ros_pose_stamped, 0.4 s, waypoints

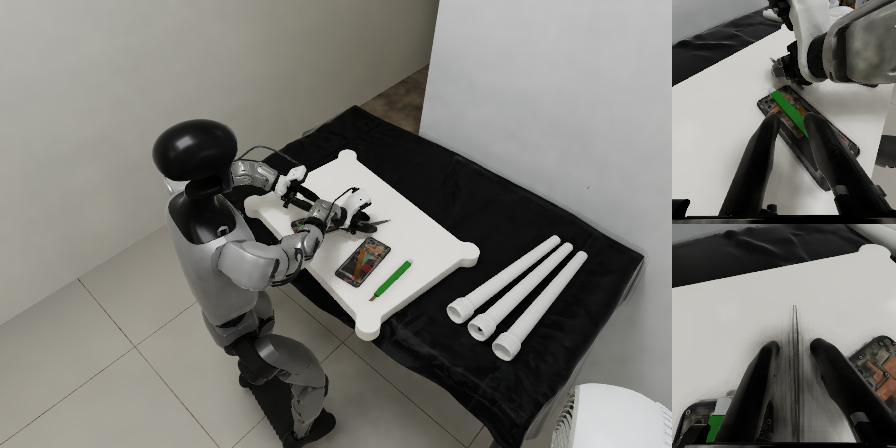R 420 -2 51, 79 -21 -58, -26 -97 1, 31. L 315 110 94, 57 -68 -47, -77 -64 1, 22. Camera -189 -674 1015, 40 55 -73, 81 -59 0
right_pose: {position: {x: 0.4196, y: -0.0019, z: 0.0505}, orientation: {x: 0.882, y: -0.113, z: 0.453, w: 0.062}}
right_gripper: {position: 0.0313}
left_pose: {position: {x: 0.3152, y: 0.1096, z: 0.0941}, orientation: {x: 0.777, y: -0.361, z: 0.466, w: 0.220}}
left_gripper: {position: 0.0223}

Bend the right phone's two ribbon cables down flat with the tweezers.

right_pose: {position: {x: 0.4196, y: -0.0024, z: 0.0434}, orientation: {x: 0.882, y: -0.112, z: 0.453, w: 0.063}}
right_gripper: {position: 0.0310}
left_pose: {position: {x: 0.3153, y: 0.1096, z: 0.0941}, orientation: {x: 0.777, y: -0.361, z: 0.466, w: 0.220}}
left_gripper: {position: 0.0212}
